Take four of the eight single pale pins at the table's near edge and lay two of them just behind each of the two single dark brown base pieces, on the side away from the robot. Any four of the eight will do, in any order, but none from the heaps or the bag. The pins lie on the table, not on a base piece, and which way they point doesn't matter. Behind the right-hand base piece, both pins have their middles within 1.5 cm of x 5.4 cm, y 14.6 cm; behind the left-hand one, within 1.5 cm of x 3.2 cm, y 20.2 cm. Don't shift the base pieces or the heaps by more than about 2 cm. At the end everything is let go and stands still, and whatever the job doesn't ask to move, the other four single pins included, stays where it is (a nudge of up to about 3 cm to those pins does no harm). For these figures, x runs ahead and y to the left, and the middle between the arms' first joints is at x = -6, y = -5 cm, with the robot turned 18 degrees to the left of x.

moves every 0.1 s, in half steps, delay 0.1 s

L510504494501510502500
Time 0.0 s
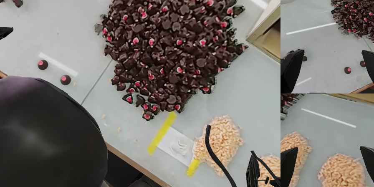C581 R561654244515560579597505477082e515640194 L440635308569557544557495418082e406632256

L520506487501518502500
L524508485501522502500
L524508482501522502490
L526510481502524503490e487484487
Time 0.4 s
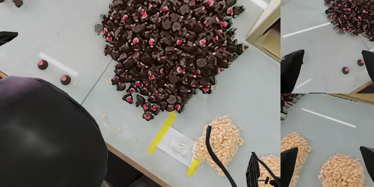C581 R561654244515560579597505477082e515640194 L443635306572557538549496413080e406632256

L528510480502526503495e483480485
L528506480501526502500
L528504485504526500494
L527506483504526502494
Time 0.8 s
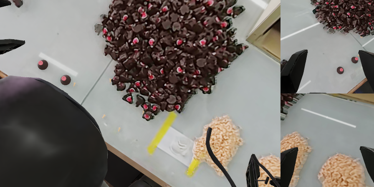C581 R561654244515560579597505477082e515640194 L447637302576558528536497407071e405630254

L528508480504528502500e486480497
L523508483502522503500e482474495
L524506482503524501494
L528506485504526500494
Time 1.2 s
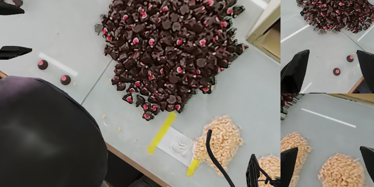C581 R561654244515560579597505477082e515640194 L451639299579559517522498403066e403628253

L529508482506528501500
L524508485506522501500
L521508484506522501494e489480505
L524508482506526501495e486476509
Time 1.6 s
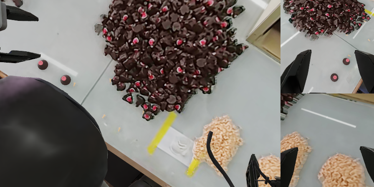C581 R561654244515560579597505477082e515640194 L455640297580559507508501400060e402627255

L528508480506528501500
L524504485506522498500
L521508484506522498494
L523510483507524500494
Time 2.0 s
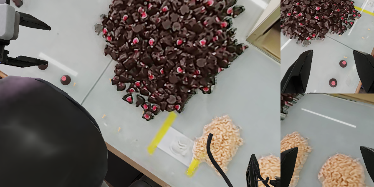C581 R561654244515560579597505477082e515640194 L460642293580559497494503400055e401624257

L526510481508528502500e495484522
L519508485507522503500e493480519
L518508484506522501494
L523508481506524498494
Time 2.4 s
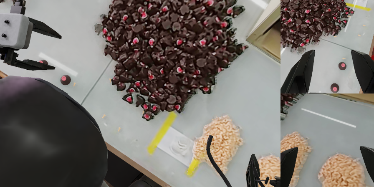C581 R561654244515560579597505477082e515640194 L463644291578561487479507402050e401622260

L525510480508528502500
L518508487508522502500
L516510485508522502495
L520510483508524502495
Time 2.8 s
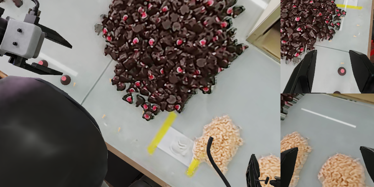C581 R561654244515560579597505477082e515640194 L467645287576562479466510407044e401622263

L523512481510528501500e503486531
L516510485506520501500e501486523
L516510485507522500494
L520510483510524501494
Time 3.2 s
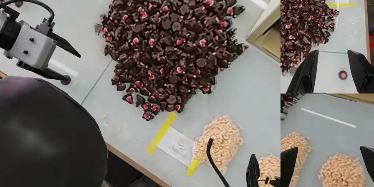C581 R561654244515560579597505477082e515640194 L470647285571563471453513413039e402620267

L522512479513530501500
L514510484508520502500
L514510484508520502494
L515512483509522504494
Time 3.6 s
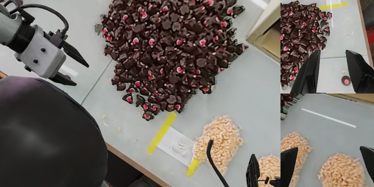C581 R561654244515560579597505477082e515640194 L473649282566566464441517421034e404620272

L520512480512528504500
L521514477512530504495
L520516476512530504495
L517518475512530504500
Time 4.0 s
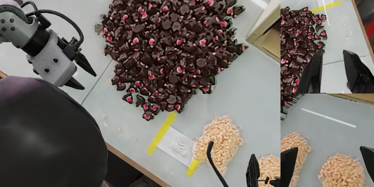C581 R561654244515560579597505477082e515640194 L477651279559570459429521433026e407620278

L515518474513530506494
L515518474513532506494
L513518475513530506500
L513520475514530508500
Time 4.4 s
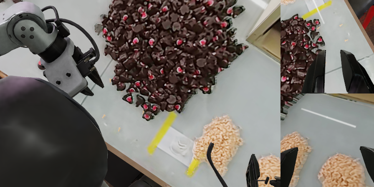C581 R561654244515560579597505477082e515640194 L480653275550574455418524449019e412621283

L515520474514530508500
L513516475514528508500
L510518475513530509500
L511518476515532509500
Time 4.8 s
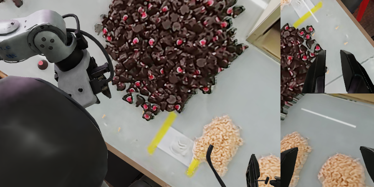C581 R561654244515560579597505477082e515640194 L483656271539580453409524466019e419623288

L512516481514528508500e540500527
L508520483515526509500e543496527
L507520481515528509500
L510518482514526508500
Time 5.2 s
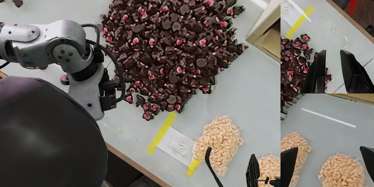C581 R561654244515560579597505477082e515640194 L485659268527585454404522484019e426624292

L509516485514526508500
L508516490514524508500e546490521
L510514489514524508500e547484522
L505512492511518507500
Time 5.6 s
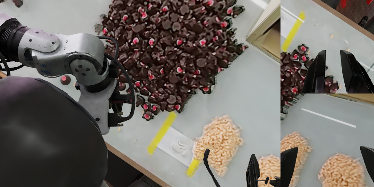C581 R561654244515560579597505477082e515640194 L487662265516589458402518502019e434625295

L504510488509516506500
L507508493510516505500
L510506494512518504500e539482513
L510506496511516502500e537474514
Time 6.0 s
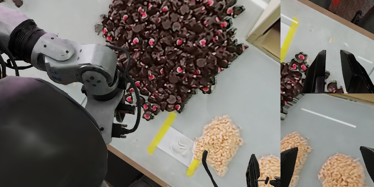C581 R561654244515560579597505477082e515640194 L487664262507592461402513513019e440624296

L504508495508514505500
L504508491506512506500
L507504493507512503500
L509502499508512502500e531478509
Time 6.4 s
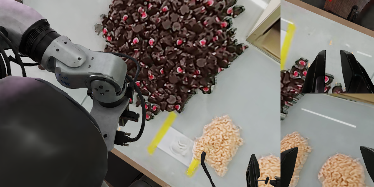C581 R561654244515560579597505477082e515640194 L488666261501594465403509522019e446621298

L508502502508512502500e528472511
L505502497507512503500
L503504493504510502500
L507500496506510501500
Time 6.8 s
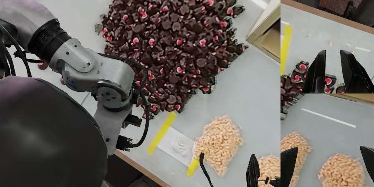C581 R561654244515560579597505477082e515640194 L488667261496595469404505528019e450619299

L510498501506510498500
L510500501507512500500e528476503
L510500501507512500500e529472505
L507502496507512503500
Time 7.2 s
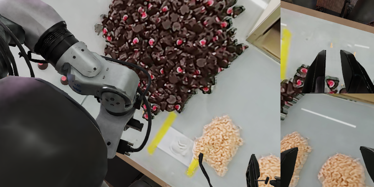C581 R561654244515560579597505477082e515640194 L489668260493596472406503534019e453618299

L503504493505512504500
L506502498506512501500
L508498502506508498500
L509494504505504497500e513484501
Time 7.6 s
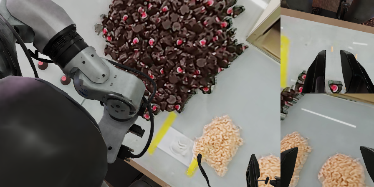C581 R561654244515560579597505477082e515640194 L488669259488596474408499540019e457616298

L509494504e511484502
L508494502
L506494501
L506494501
